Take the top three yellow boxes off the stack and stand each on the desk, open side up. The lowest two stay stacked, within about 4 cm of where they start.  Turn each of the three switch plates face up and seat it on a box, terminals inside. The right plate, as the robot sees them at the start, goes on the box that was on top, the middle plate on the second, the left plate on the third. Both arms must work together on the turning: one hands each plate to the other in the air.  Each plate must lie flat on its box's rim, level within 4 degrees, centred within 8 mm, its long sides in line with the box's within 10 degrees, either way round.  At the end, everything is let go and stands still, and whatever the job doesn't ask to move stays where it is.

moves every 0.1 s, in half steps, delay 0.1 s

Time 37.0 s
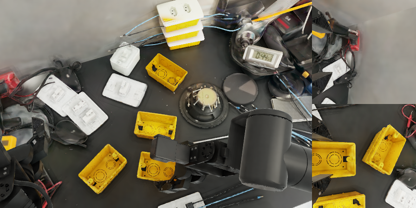C566 R503704295449586507514500599067e606644268 L427658307465557574590500543077e449644186

R505524497
R500508500502500498520
R502504500502500498520
R498502498500500500517
R498500500500500500508
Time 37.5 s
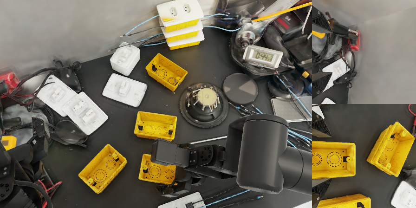C566 R504708295450587507514500599081e607644267 L427658307465557574590500543077e449644186

hold
hold
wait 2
R500486498
R502470498
R505444505497502503500e505492515 L505504507498498500500
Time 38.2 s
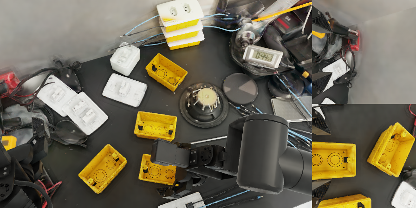C566 R504707294451587507514500599086e607644267 L427658307465557574590500543077e449644187

R510430510495504505500e507490516 L509506512
R510448519 L512504511
R516460522490508508500 L518512520497496497500
R527460525477514513500 L527520533493492494500
R538462541474518515500 L546526549492494492500
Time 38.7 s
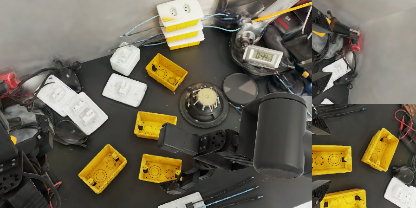C566 R506694296447585501517509598086e608643269 L430660310463560571589500546077e451646192

R538468541474520515500 L547526554492492492500
R526482529482514508500 L536518539495496495500e506502546
R527482527482512508500e528484511 L536518539495496495500e500498543
R529474527475514513500e536478514 L535526543491490496500
R532480540484514509500 L538520539493494494500
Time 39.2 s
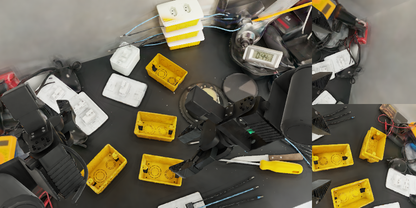C566 R513687301437577491526533591086e614641268 L438667320461566564585499553077e457649206

R529480535484514509506 L536518539495496495500
R529474527477516513506 L535524545493492494500e513494552
R526480529482514508505e526482510 L535518537493494494500e501492541
R525480526481512510500e531474515 L533518536493494496500
R533476534477514511500 L537526543493492494500
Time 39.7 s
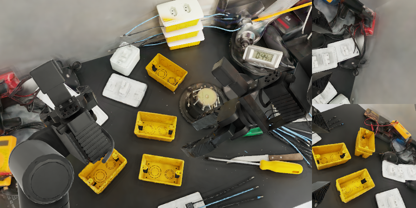C566 R519681308429569486533550580091e620638270 L447672329460572557581499558077e462648219

R528482531484512509500 L537520537495496495500
R526480529481514510500 L536520533495494497500e502488537
R531472527475516513500e532472513 L541528538493492496500e502484544
R525480526482512508500e535466518 L534522530495498497500
R531486534484512507500 L535522528495496497500
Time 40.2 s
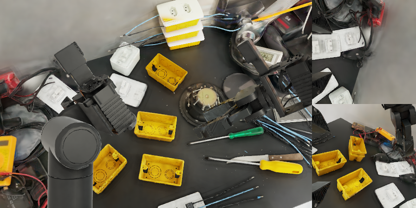C566 R525675314420558482535568565091e625633272 L456678338460576551578499563077e466646229

R528476529475514513500 L542530530495494497500
R526482529482512508500 L542524524e500486527
R526478529482512508506e529468515 L538524523497498497500e492484527
R528470529477514513506e535460516 L537532529494494499500
R532488530484512507505 L540524523
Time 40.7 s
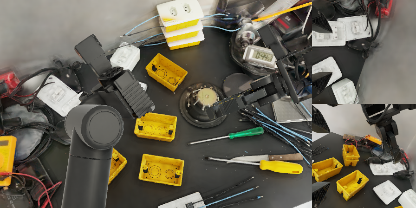C566 R530669320413546481533582547093e629628275 L465685345461580546575499566077e468643236

R523486524484512509500 L536522523496498499500
R521478523479512510500 L532524524496496499500e499480531
R527480527482512508500e521468515 L540524523e497478532
R516486518491508504500e526464512 L515512514
R520496513491506502500 L514512509498498500500
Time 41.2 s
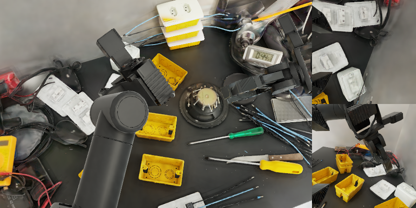C566 R536664326408536483530590531097e633623277 L474691350461581543573499568077e471639244

R516492512488506506500 L518512512
R517488516488506506500 L520510513
R513488513491506504500e510478510 L514508509498498500500
R509488512491506504500e512476509 L510508509e492484519
R510496509494504501500 L506504508
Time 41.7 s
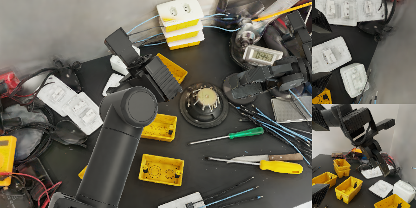C566 R539662329406531485527594521097e636619279 L478694352462583541572499569077e472636247

R508494508495502503500 L503504505
R508492508495504503500 L507506506
R510494510493504503500 L511506507498498500500e492484517
R508496508495504503500e509482506 L507504506e488482516
R503496505e509482506 L495498505
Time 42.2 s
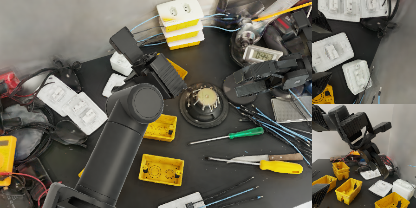C566 R541660331405527486525596515097e636617279 L481695354462583540571499570077e471634250

R502502498 L494500501
hold
hold
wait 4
L498514502500500500495
L495526505500502500495
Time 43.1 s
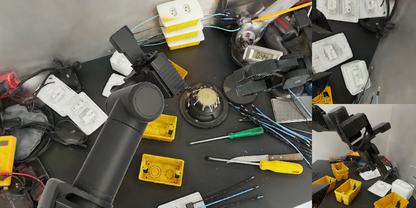C566 R541660331405527487525596515097e638615280 L480696354461583540571500570077e470632252

L492548508500502500488
L489562512502500500490
L493544505500500502493
L493530503499500504495
L496530509
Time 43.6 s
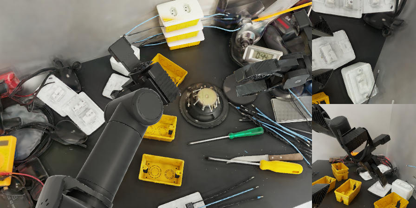C566 R541660331405527487525596515097e638615280 L478707356461583540571500570065e471631254

L492526506
L492510506
L499502506500502502461
L500500502500502500461
L499496504502502500469
